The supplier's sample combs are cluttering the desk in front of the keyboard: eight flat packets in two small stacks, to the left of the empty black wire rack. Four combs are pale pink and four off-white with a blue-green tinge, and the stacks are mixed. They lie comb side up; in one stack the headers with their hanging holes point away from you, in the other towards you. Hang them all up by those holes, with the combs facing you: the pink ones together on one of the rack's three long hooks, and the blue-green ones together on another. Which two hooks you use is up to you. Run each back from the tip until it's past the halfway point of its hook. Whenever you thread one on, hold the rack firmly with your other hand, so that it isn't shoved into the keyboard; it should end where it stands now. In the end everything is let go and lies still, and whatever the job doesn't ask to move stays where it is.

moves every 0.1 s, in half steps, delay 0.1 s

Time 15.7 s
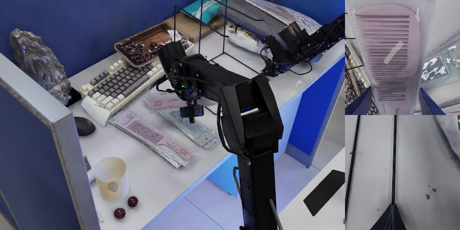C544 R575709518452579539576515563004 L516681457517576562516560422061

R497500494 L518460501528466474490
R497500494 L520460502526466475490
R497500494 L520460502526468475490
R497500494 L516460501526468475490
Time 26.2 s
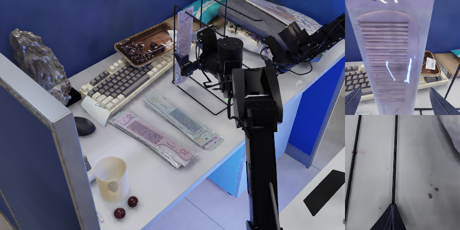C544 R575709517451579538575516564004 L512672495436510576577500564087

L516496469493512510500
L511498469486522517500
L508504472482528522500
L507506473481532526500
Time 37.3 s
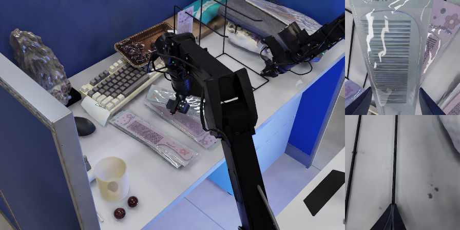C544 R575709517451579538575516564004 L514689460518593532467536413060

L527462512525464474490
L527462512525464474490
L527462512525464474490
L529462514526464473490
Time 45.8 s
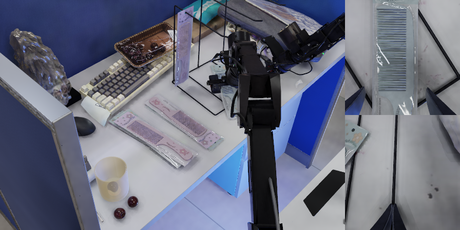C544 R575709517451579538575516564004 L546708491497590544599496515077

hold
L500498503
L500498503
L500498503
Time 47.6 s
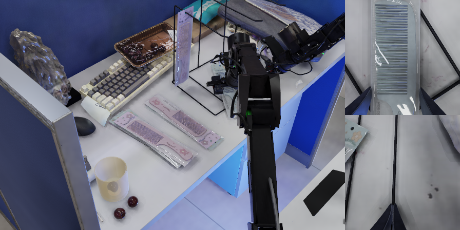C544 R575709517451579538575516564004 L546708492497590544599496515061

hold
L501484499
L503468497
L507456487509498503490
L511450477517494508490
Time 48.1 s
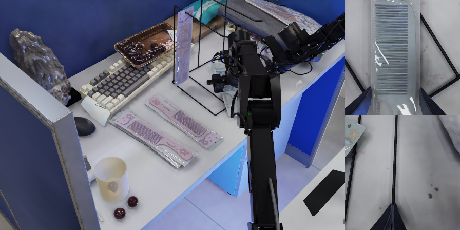C544 R575709517451579538575516564004 L547705490496590544599497514061

L515446470529490514490
L518448467537486516490
L519448460541484518490
L518446459546482519490
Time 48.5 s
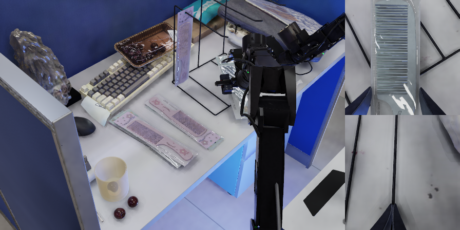C544 R575709517451579538575516564004 L551697481485580558598504520061

L518446456544482518490
L517448453544482518490
L509462470531486511490
L508462469531486511490
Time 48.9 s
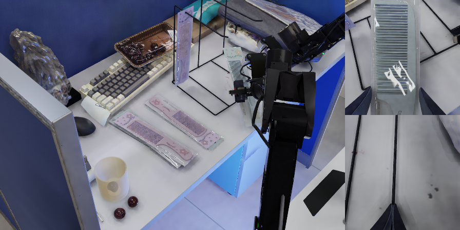C544 R575709517451579538575516564004 L555689471472562573595510528061

L512460456534486513490
L509466464526488511490
L514460469528488511490
L511458457534484513490
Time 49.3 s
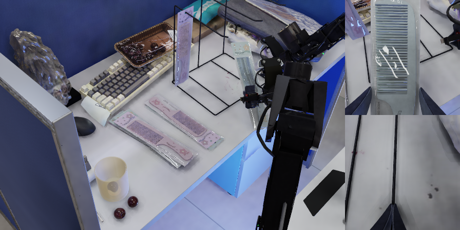C544 R575709517451579538575516564004 L558683464464548580593511535061

L510454452540482519490
L515448456543484519490
L508444466543482519490
L504442473541480518490
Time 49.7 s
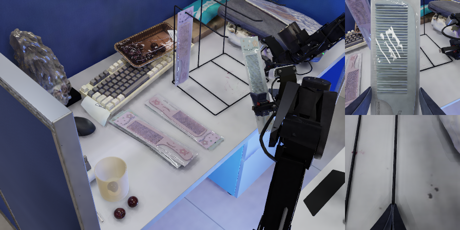C544 R575709517451579538575516564004 L562676455452523585588513546061

L503446486541482518490
L500452492539484518490
L499452499533486515490
L497452503527488512490
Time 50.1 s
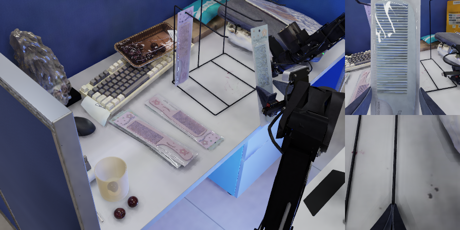C544 R575709517451579538575516564004 L562667453443497582581509557061

L496470507517492508490
L495488511507496504490
L492500514501496501490
L495504511
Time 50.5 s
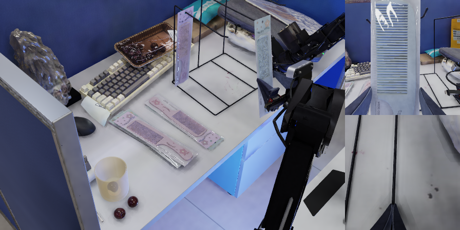C544 R575709517451579538575516564004 L562663455439489579579506562061

L497508506
L500508503
L500506503
L501506501
L501506501
L500506500
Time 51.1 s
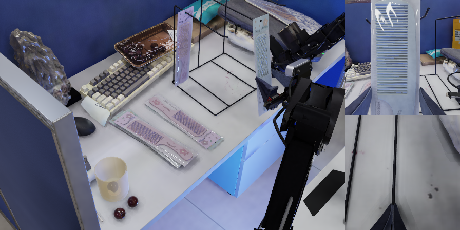C544 R575709517451579538575516564004 L561663456439490578578507562061

hold
hold
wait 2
L513508512500502500490
L526516522500504500490
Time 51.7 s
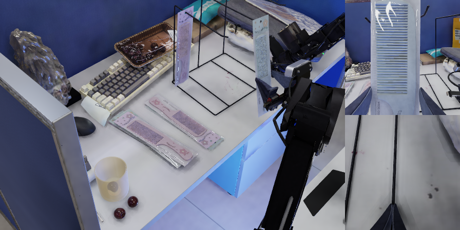C544 R575709517451579538575516564004 L562664456439490578578507562061

L535520530
L536520532500504500490
L527518529
L520516528
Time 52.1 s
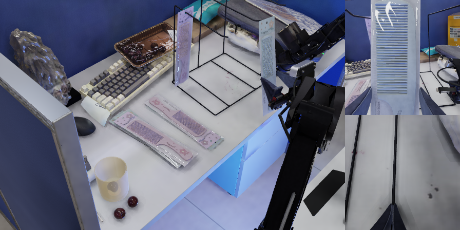C544 R575709517451579538575516564004 L567669462440490580579508560061

L512512525503500500490
L505510524
L496508524504496499490
L492504523503496497490
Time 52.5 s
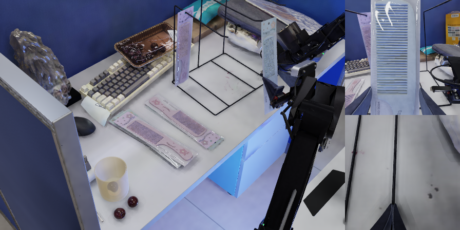C544 R575709517451579538575516564004 L569671467440489579579507561061

L495502514
L493502513501496499490
L495504514
L493504510501496499490
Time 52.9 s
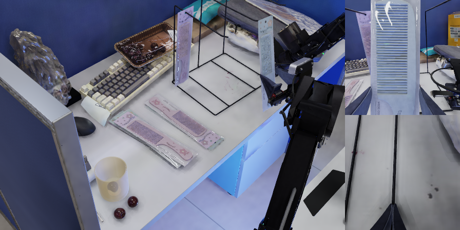C544 R575709517451579538575516564004 L567672470438489578578506563061

L495500509
L496502510503498497490
L493502513503496497490
L493500513504496499490
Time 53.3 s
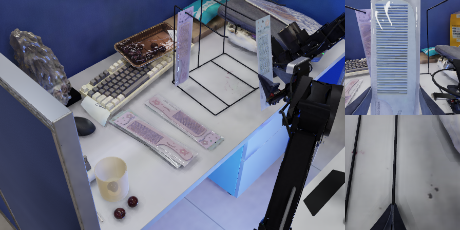C544 R575709517451579538575516564004 L567673472437488577577505564061

L495500509
L496500504
hold
hold
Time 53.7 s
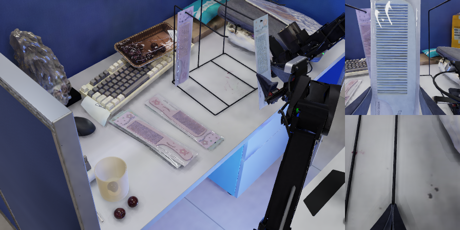C544 R575709517451579538575516564004 L566673473436487576576504565061

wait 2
L501500504
L499500507501498499490
L497502509
L497502506
L497502503
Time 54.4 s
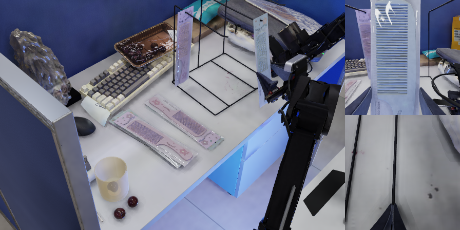C544 R575709517451579538575516564004 L566673474436487575576503565061

hold
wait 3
L489510512503506497490
L478518523503512497490
L468516530500518500490
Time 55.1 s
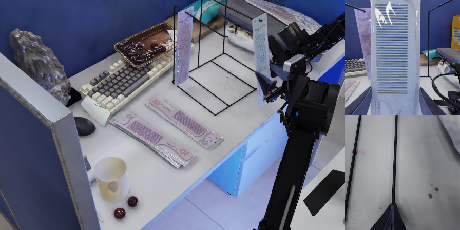C544 R575709517451579538575516564004 L565674476438487577578501563061

L462510530497520503490
L455498538499522504490
L447494543500522503490
L447494546500520503490
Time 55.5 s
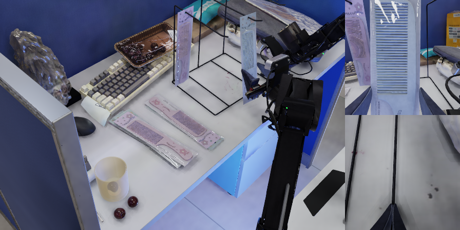C544 R575709517451579538575516564004 L554676483447487584584505553061

L447492546499516501490
L451494550503510503490
L453496557507504504490
L470500537506502503490
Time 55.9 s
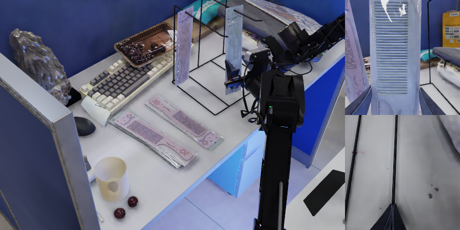C544 R575709517451579538575516564004 L544676493454485587588506548060

L474498533507502501490
L477494536508502500490
L474498539507500501490
L482498522
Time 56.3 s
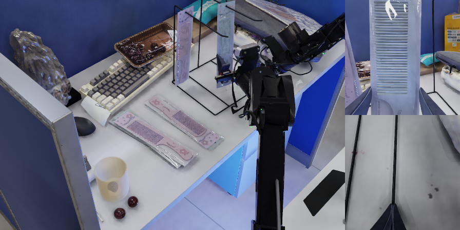C544 R575709517451579538575516564004 L539676500454482587588506548061

L490498519506500500490
L493496521508498500490
L491496521508498500490
L490496516508498500490
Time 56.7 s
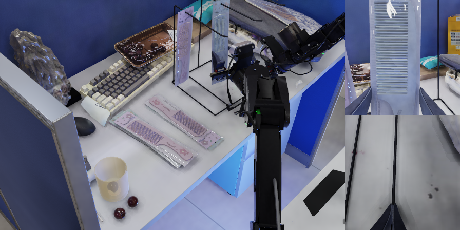C544 R575709517451579538575516564004 L537677504453479586587504549061

L492494511507498498490
L493494513506498500490
L493494513506498500490
L492496511506498500490
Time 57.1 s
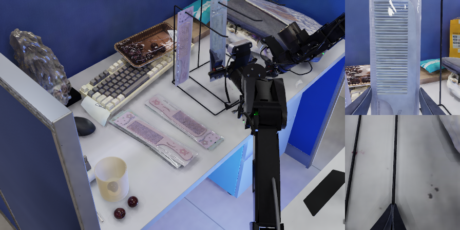C544 R575709517451579538575516564004 L536676507452476585587502550061

L493496507
L497496503
L500494500
L500496500
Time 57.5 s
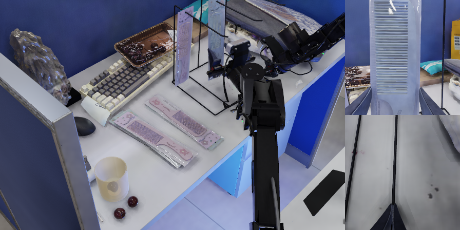C544 R575709517451579538575516564004 L535677507452475584586502550061

L501496499
L501494499
L500496500
L500496500
L501496499
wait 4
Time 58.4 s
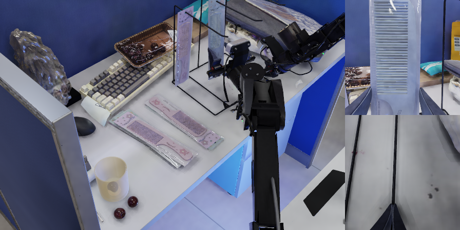C544 R575709517451579538575516564004 L535676507452475584586501550061

L501500499500500500528
L501500499500500500528
L510500490500498500521
L517502480
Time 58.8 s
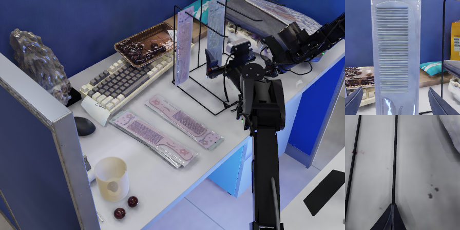C544 R575709517451579538575516564004 L535677507452475584586502550087

L516498471496504507500
L511488469495510511500
L505484469489518520500
L504488470485524524500
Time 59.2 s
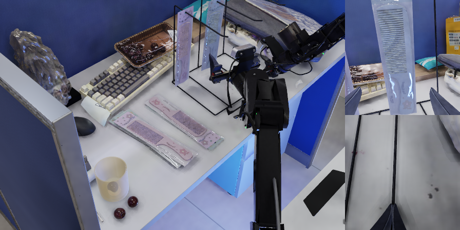C544 R575709517451579538575516564004 L538678501458477588589510545087

L504492473481526529500
L504496473481526529500
L502500474479528530500
L501504473479528530500
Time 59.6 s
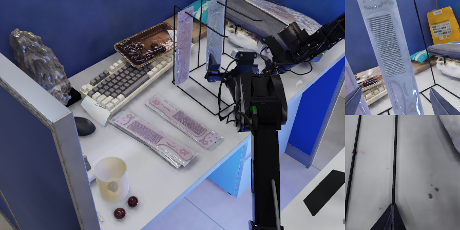C544 R575709517451579538575516564004 L539676495478482596591530527087

L498506473477528530500
L501508473477526530500
L499510472477526530500
L499514472478528529500
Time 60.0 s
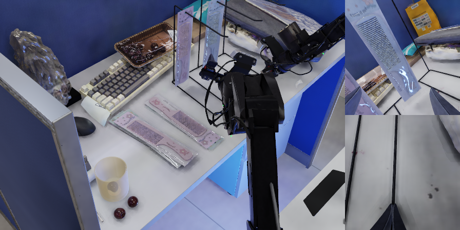C544 R575709517451579538575516564004 L538677490497493600587549506087

L494516472478528529500
L494516472477528530500
L494516472477526530500
L495518470477528530500
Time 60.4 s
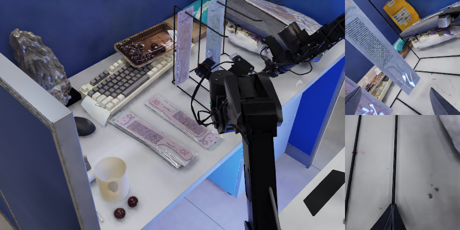C544 R575709517451579538575516564004 L536677485514507599576563485087

L494522469475528529500
L492522468475528529500
L491518469475528529500
L490518470477528530500
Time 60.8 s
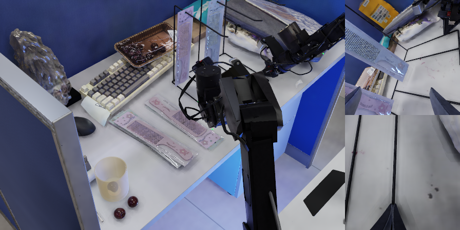C544 R575709517451579538575516564004 L535680480527525593559572464087

L489520468477528530500
L489522468475528529500
L489520468475528529500
L489520465475528529500
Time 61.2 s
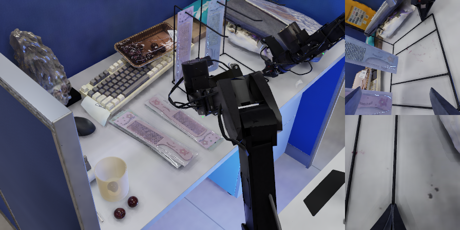C544 R575709517451579538575516564004 L532682476535543583538575445087

L489520465475528529500
L488520463476530527500
L488520463475530526500
L488528461472530526500
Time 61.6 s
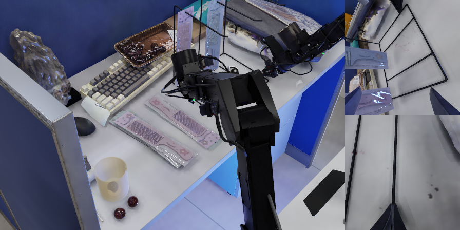C544 R575709517451579538575516564004 L530683472539559570513572432087

L488528461471528527500
L485528461472526529500
L484528462472526529500
L484526462471528527500
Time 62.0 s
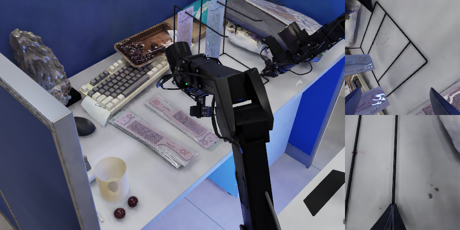C544 R575709517451579538575516564004 L527686467537575554488562422087

L482526461472528526500
L484526459472528526500
L484524462471526527500
L485522464471526527500
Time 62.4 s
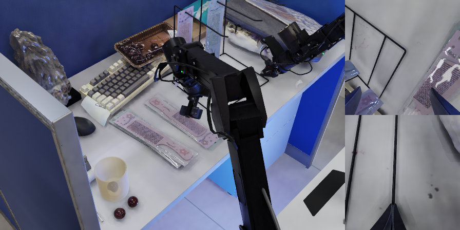C544 R575709517451579538575516564004 L523689463529588537465546419087

L487520462471528527500
L485520461471528527500
L484520462471528527500
L485518464472526526500
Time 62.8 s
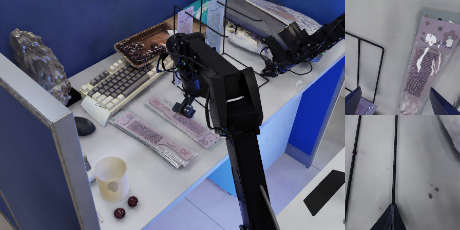C544 R575709517451579538575516564004 L521691459517596520444526422087

L491514472479516516500
L492512473480514515500
L491510475482516516500
L492512473481518517500
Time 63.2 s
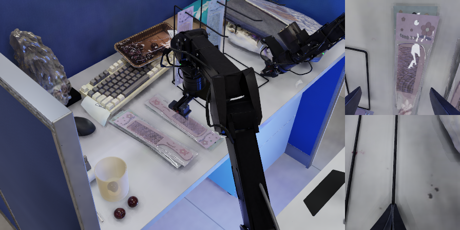C544 R575709517451579538575516564004 L519693456507599510433512427087

L491510475480514515500
L491510475482512513500
L491510475485510510500
L495508479489506506500
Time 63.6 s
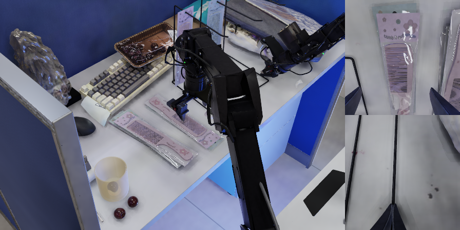C544 R575709517451579538575516564004 L517694455498600504427501432087

L500508483490502502500
L501506484493500499500
L503504486493500499500
L501504487493500499500
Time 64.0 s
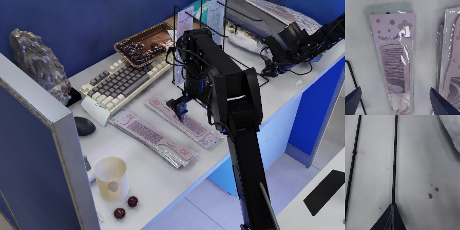C544 R575709517451579538575516564004 L517695454497600502426499433087

L501502487493500499500
L501502490
L500504494
hold
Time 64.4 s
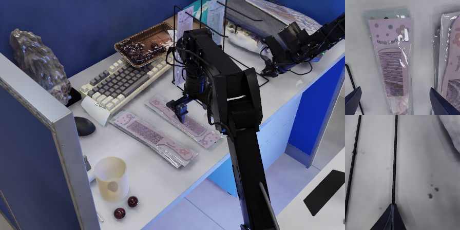C544 R575709517451579538575516564004 L517695453498600500426498433087

hold
hold
hold
L485514522501496501489
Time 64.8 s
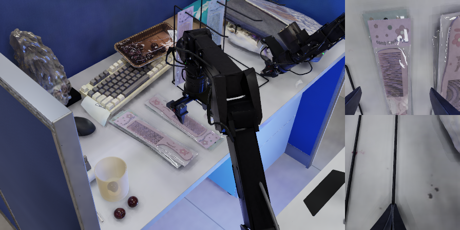C544 R575709517451579538575516564004 L517695453498600500426498433087

L472526537501492501489
L474528533500492500493
L481526523499494499500
L483522520
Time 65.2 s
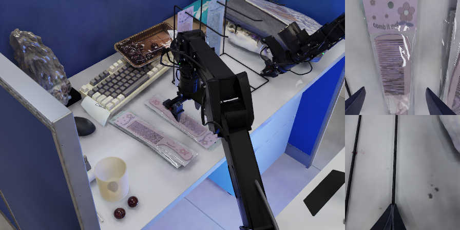C544 R575709517451579538575516564004 L512700459497600500428498431077

L486522520500496500500
L493514510
L494512506
L496512504
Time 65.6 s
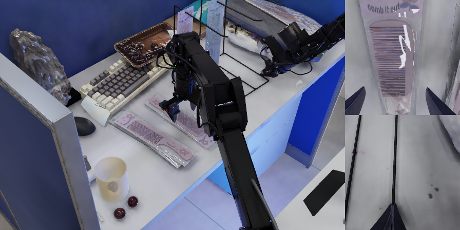C544 R575709517451579538575516564004 L511703461497600500429498430077

L494516506
L496516507
L496512507
L497512506
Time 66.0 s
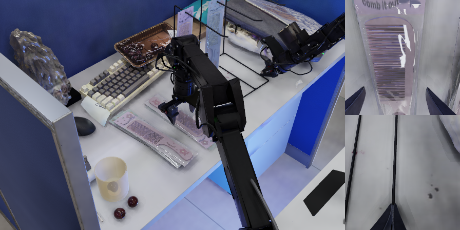C544 R575709517451579538575516564004 L510706462497600499429497430077

L499514504
L500512503
L500504503
hold
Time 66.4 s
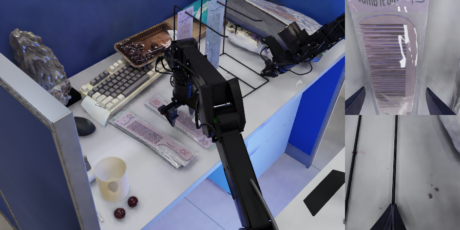C544 R575709517451579538575516564004 L510708462497600499429497429077

hold
hold
hold
L499496501
L500494500
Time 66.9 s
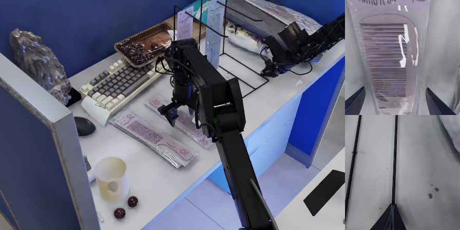C544 R575709517451579538575516564004 L510708462497600499429498429077

L500494500
L500496500
L499494501
L500494503
L500496500
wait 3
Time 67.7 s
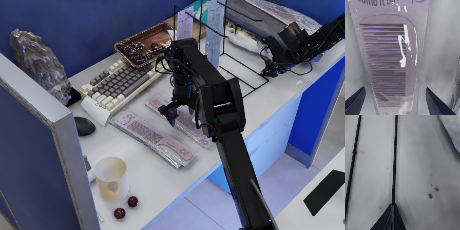C544 R575709517451579538575516564004 L510708462497600499429498429077

hold
L500498503501500501470
L500498503500500500470
L500500500500500500481
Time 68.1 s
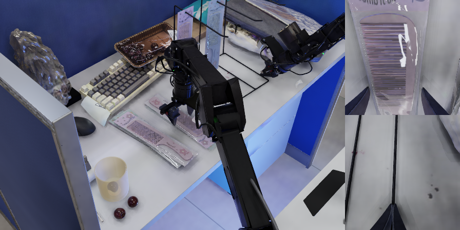C544 R575709517451579538575516564004 L509707462497600500429498429061

L501502499500500500487
L501506499497500500487
L500500503500500500487
hold
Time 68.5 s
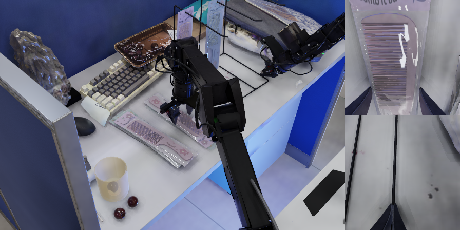C544 R575709517451579538575516564004 L509707463497600501429498429060

L501508496
L501504499
hold
hold
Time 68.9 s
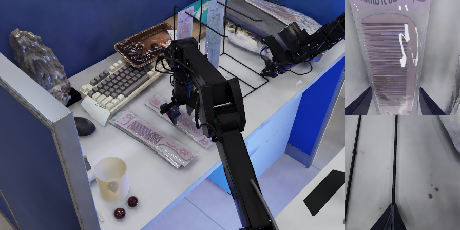C544 R575709517451579538575516564004 L510708462497600500429498429060

hold
L501484499
L503468497
L507460496504494496490
L510458496507486490490
L513456496514476483490
